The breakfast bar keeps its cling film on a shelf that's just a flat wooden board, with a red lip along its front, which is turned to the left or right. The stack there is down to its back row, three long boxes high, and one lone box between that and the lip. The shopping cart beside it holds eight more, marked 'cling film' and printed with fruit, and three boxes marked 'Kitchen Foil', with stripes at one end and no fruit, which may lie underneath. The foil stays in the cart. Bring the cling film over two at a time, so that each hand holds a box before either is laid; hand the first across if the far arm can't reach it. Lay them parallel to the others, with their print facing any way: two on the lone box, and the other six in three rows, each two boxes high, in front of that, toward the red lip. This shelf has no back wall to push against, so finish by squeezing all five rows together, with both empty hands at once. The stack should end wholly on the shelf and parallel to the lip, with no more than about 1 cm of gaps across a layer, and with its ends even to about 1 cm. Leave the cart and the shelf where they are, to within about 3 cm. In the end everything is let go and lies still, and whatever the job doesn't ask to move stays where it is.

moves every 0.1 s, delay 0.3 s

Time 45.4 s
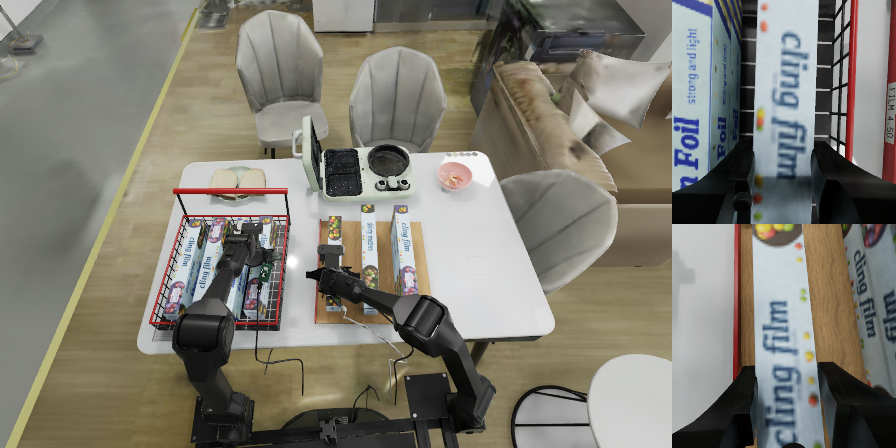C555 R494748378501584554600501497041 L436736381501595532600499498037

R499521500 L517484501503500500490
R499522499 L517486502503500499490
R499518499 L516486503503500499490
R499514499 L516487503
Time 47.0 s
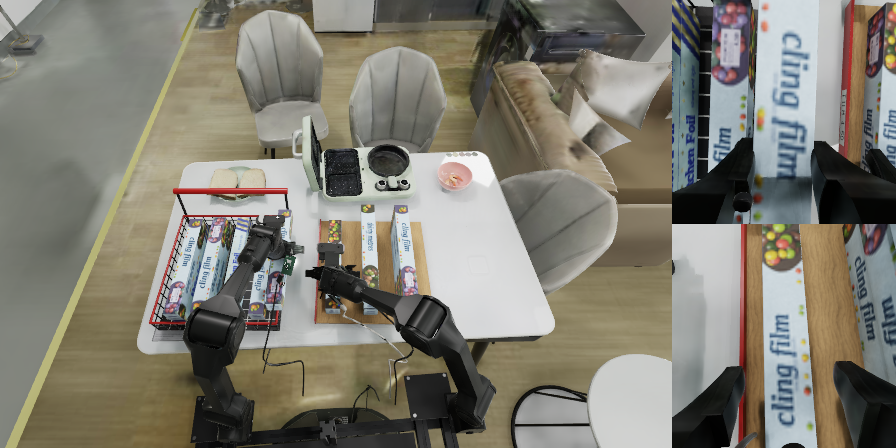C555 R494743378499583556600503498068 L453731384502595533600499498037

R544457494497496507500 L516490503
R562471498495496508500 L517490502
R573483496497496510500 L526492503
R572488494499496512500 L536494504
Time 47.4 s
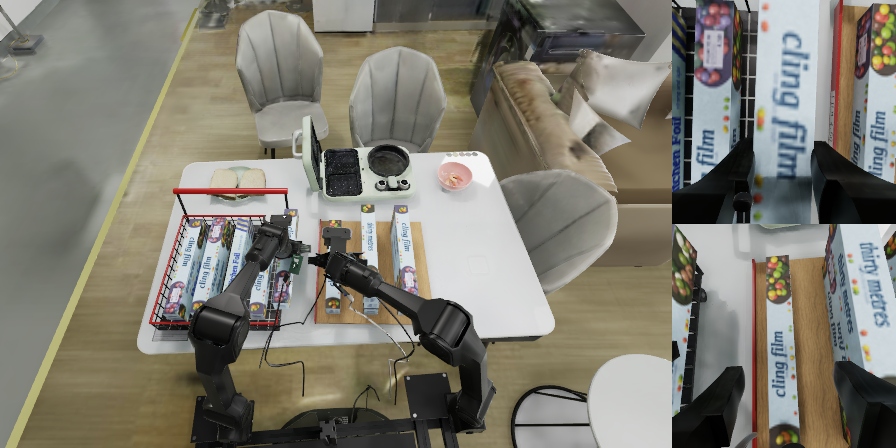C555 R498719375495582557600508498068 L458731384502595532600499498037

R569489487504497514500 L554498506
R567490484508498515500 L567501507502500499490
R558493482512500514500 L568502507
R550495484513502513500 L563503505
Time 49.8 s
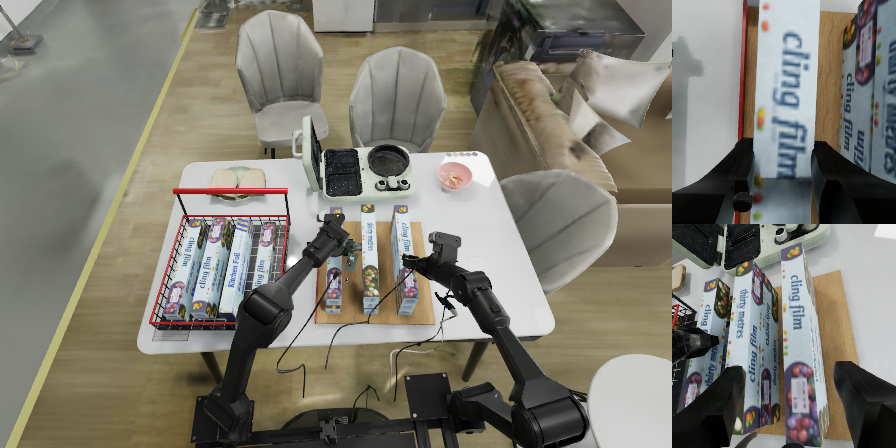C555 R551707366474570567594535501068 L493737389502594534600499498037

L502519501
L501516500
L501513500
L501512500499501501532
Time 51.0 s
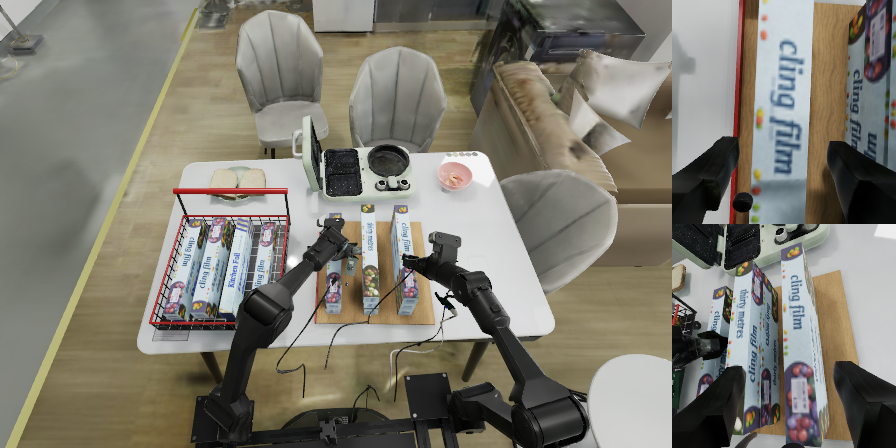C555 R551707366474570567594535501068 L493742390502593535600498498067

L482487499502531502500
L476498501503540502516
L476505501503544502516
L477506501504547501509
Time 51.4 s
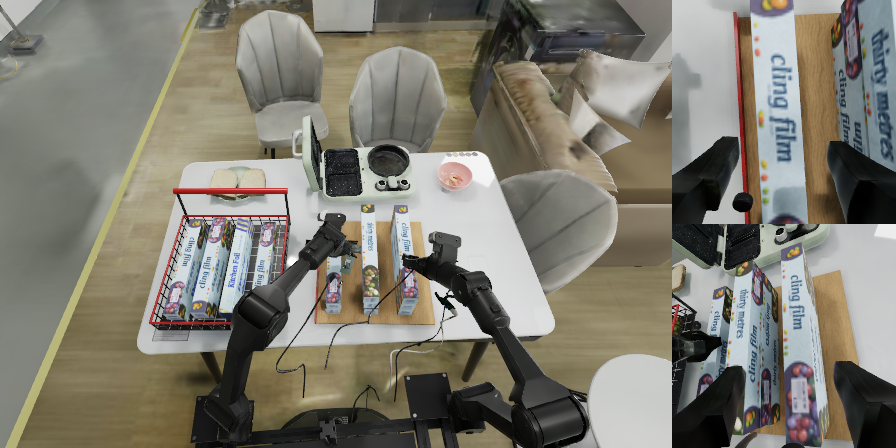C555 R551707366474570567594535501068 L492735389506593537598500483067

L479505501505548501500
L482507500505548500500
L485509500504548499500
L494521497502549499500
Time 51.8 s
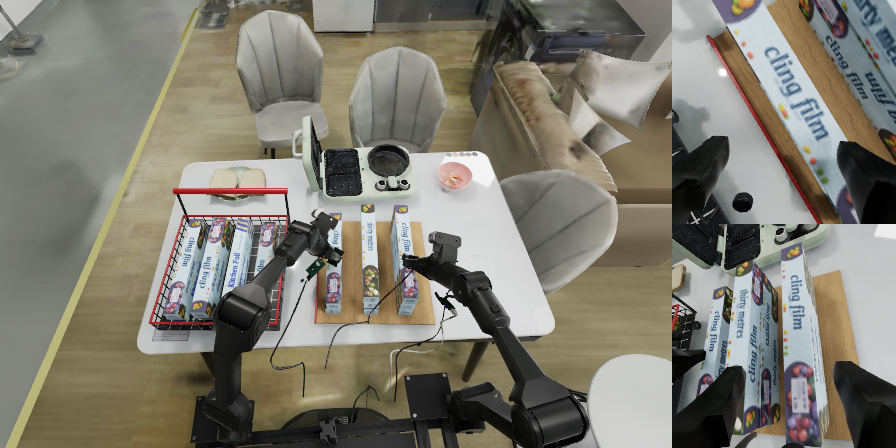C555 R551707366474570567594535501068 L483735389521593532578504438083

L502534495501549499500
L512544495500541498500
L518548494498533497500
L525540494497519495500
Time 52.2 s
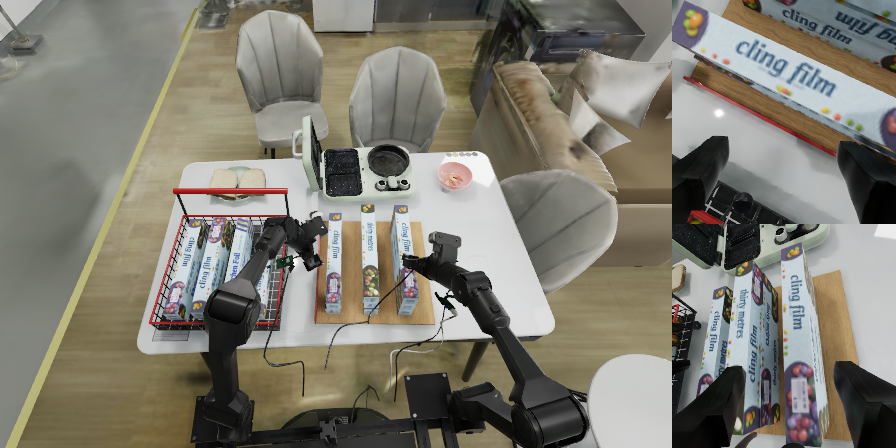C555 R551707366474570567594535501068 L477738390533592522533510406083

L529530494496509495500
L538518494496502494500
L545510494496500494500
L548505493496498494500
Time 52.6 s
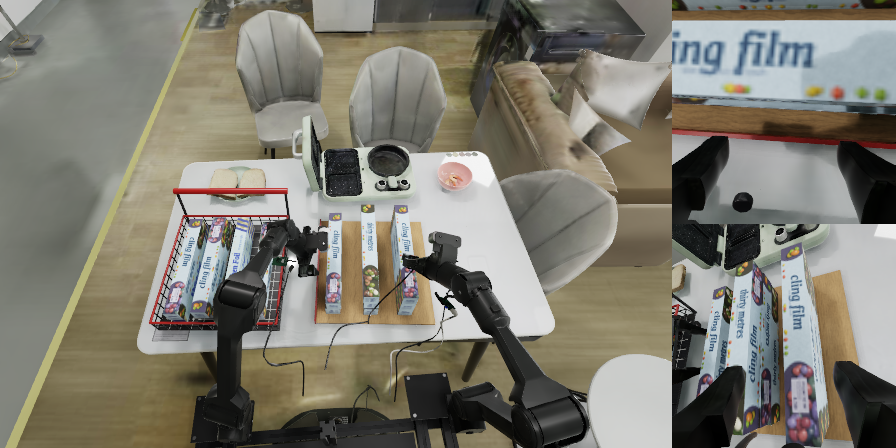C555 R551707366474570567594535501068 L479752390537592510498512401083

L549505492495498494500
L551504490495498494500
L551504490495498494500
L550502490495498495500
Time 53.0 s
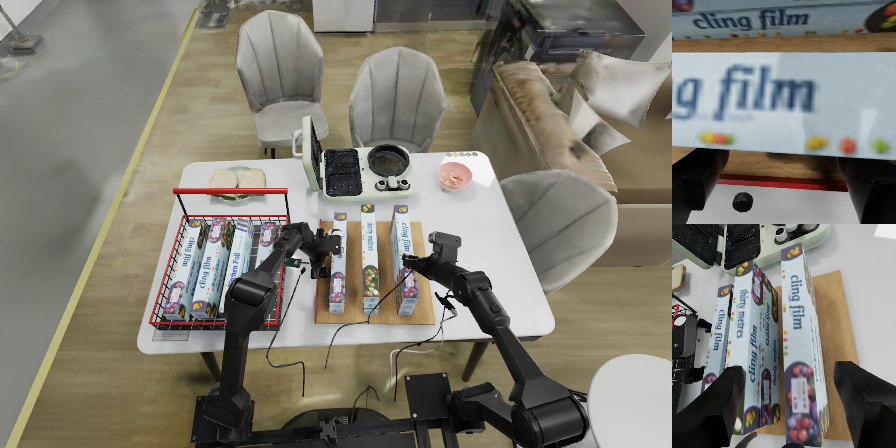C555 R551707366474570567594535501068 L490755390538592510496513401083

L550501491495498495500
L545500490495499495500
L544499488495500495500
L540498487495499494500
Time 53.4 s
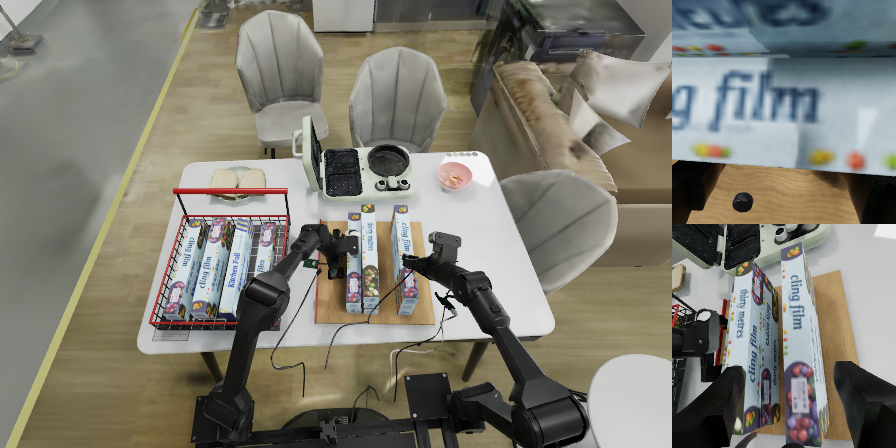C555 R551707366474570567594535501068 L503756391538592511497513401083

L536498486494499494500
L529498486494500494500
L524498486494500494500
L520498486495500495500
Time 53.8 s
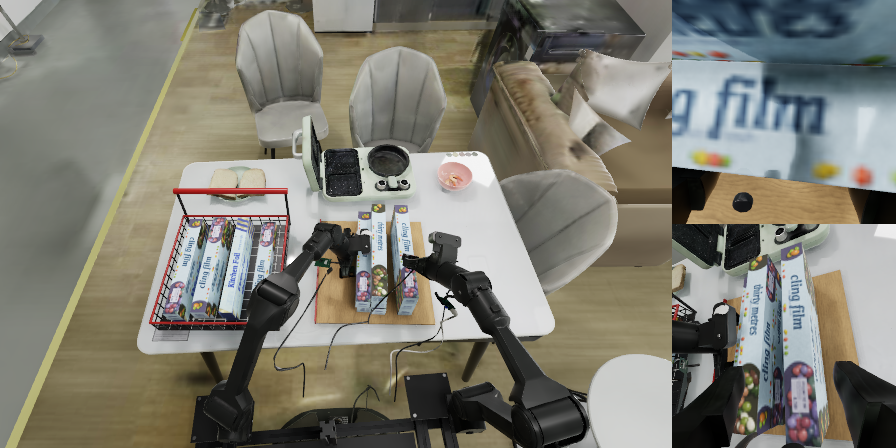C555 R551707366474570567594535501068 L510757392537592511497514401083

L519497487495500495500
L519497487495500494500
L519497487495500494500
L517497487496500494500
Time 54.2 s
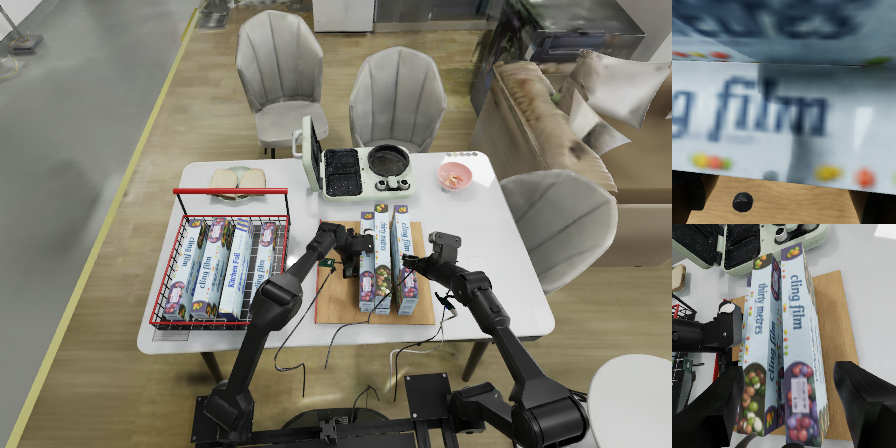C555 R551707366474570567594535501068 L512757392537592511497513401083

L515497489497500495500
L510498493498501497500
L504499497
hold
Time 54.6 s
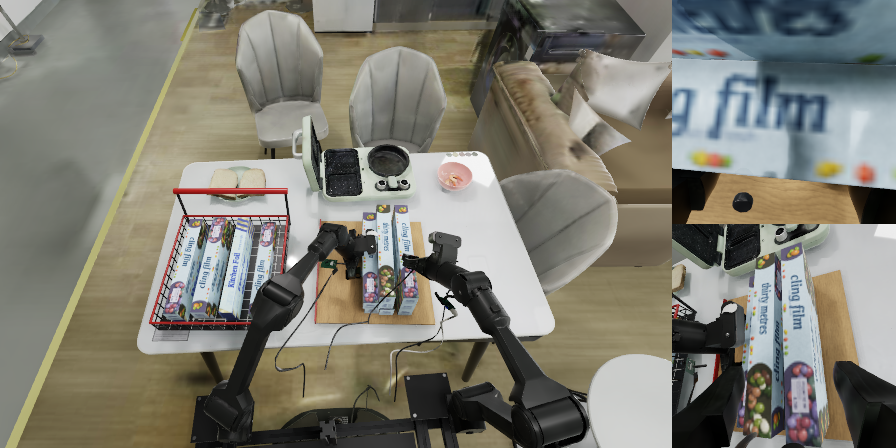C555 R551707366474570567594535501068 L515757390540591509498510401083

L498499501
L498499501
L498499501
L498499501
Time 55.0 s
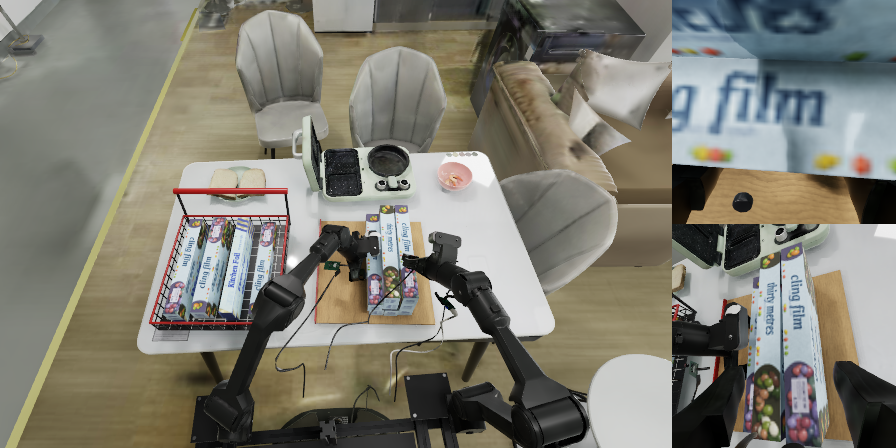C555 R551707366474570567594535501068 L518756389541591507498509400083

L498499501
L498499501
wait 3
L494498500
L489497500500499500500
L479484500499492500500
L471471502499484500500
L461453507499472499500
L454442511498463499500
L439448515498460500500
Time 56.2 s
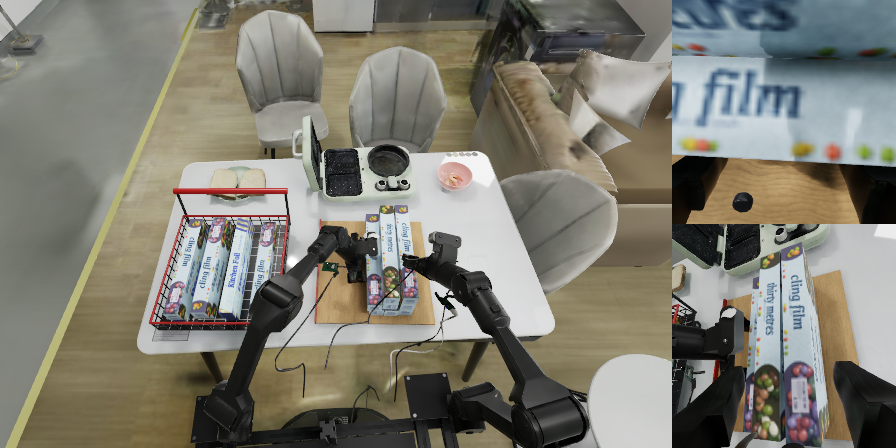C555 R551707366474570567594535501068 L516754386542591506499507400083

L428459515498461501500
L416475514497465502500
L409485515497467502500
L405489516498468502500
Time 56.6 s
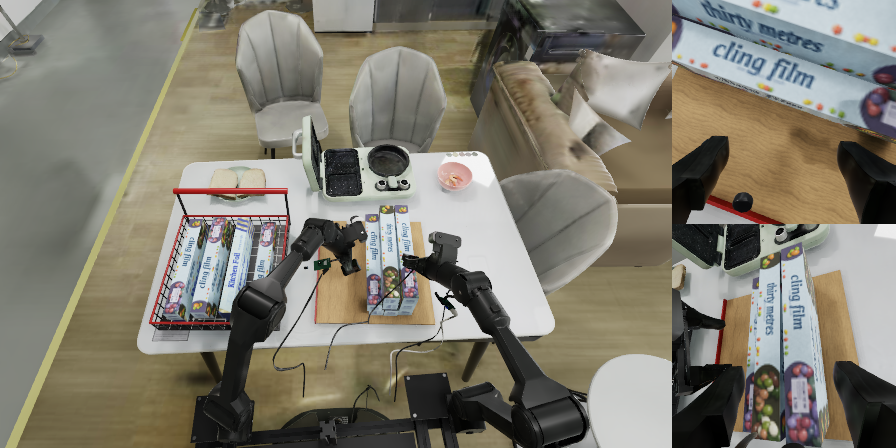C555 R551707366474570567594535501068 L505735386541590518532505405083

L404490516499468502500
L404494515499469503475
L404498514498469503475
L403503513497469503487
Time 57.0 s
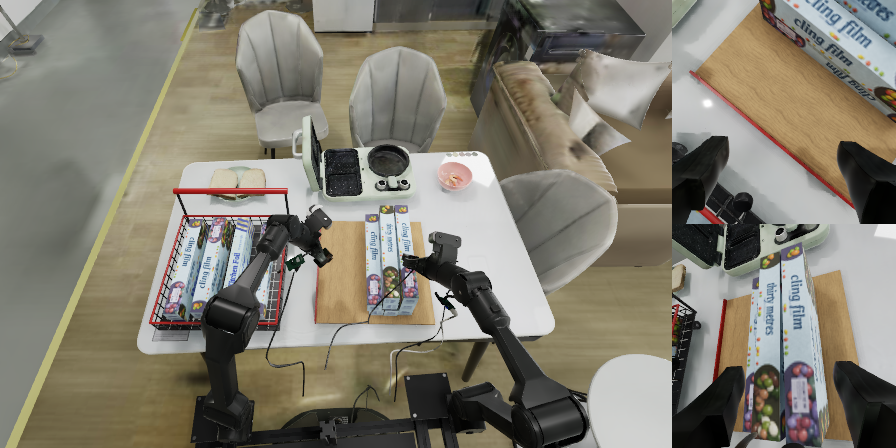C555 R551707366474570567594535501068 L479726387533590527562501421083

L401507511496468503500
L401509509496468503500
L401509507496469502500
L401509506495469502500
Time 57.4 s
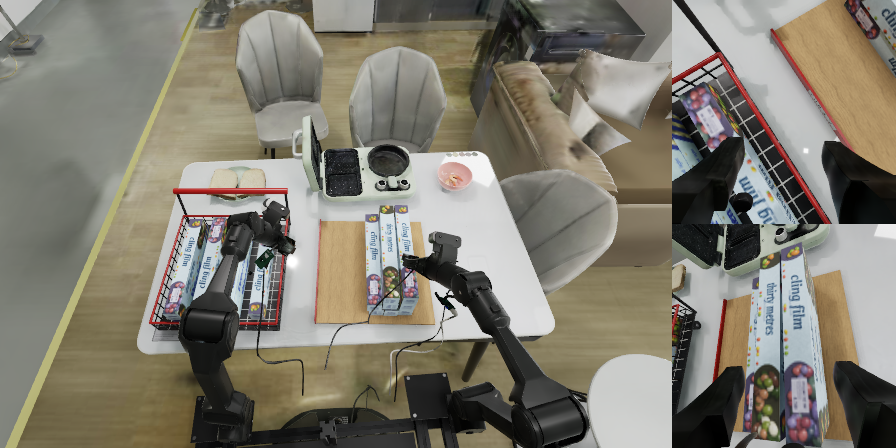C555 R551707366474570567594535501068 L451721390524590536583500445059

L401508506495469502500
L411508506496472502500
L422511505495476503500
L444513503495484503500
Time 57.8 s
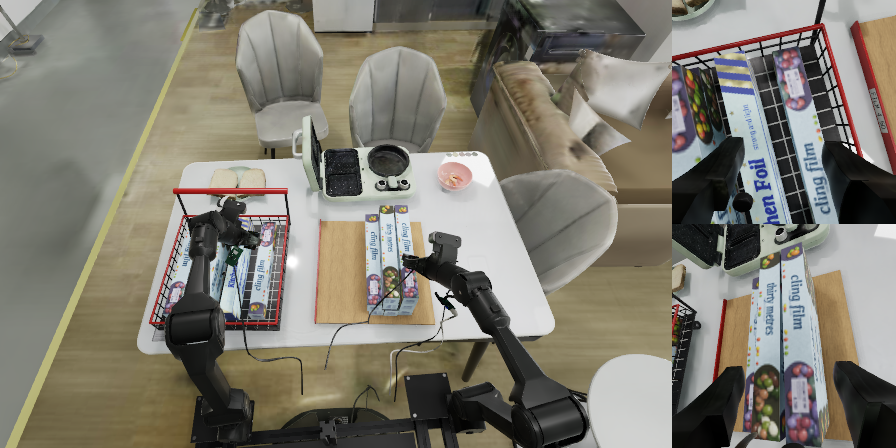C555 R551707366474570567594535501068 L423720391513591540596498474059

L461513502496489503500
L474513501496493503500
L479512501497495503500
L481512500497495503500
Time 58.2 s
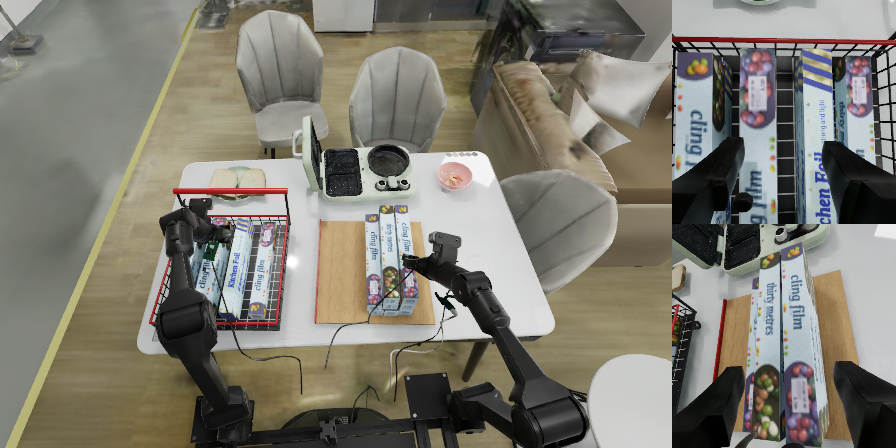C555 R551707366474570567594535501068 L405719392505592540600497494059

L481512500497495503500
L481512500497495503500
L481512500497495503500
L484510500498496503500
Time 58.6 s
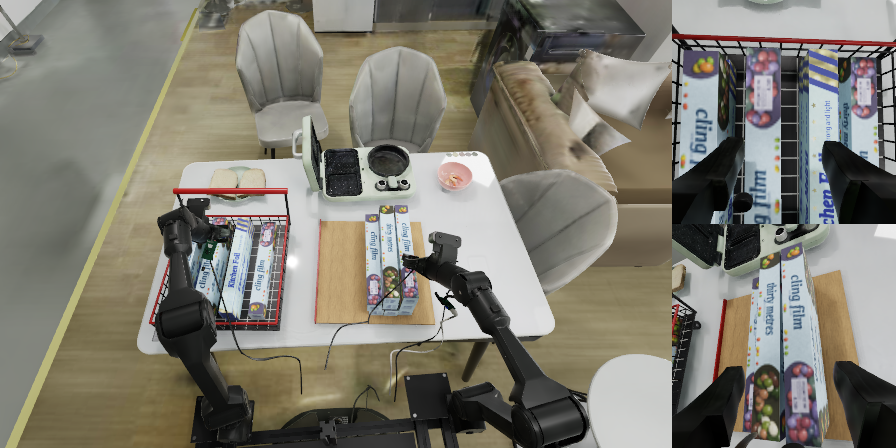C555 R551707366474570567594535501068 L404719392505592540600497495059

L489506501499498502500
L494502502
L498500502
L499499502
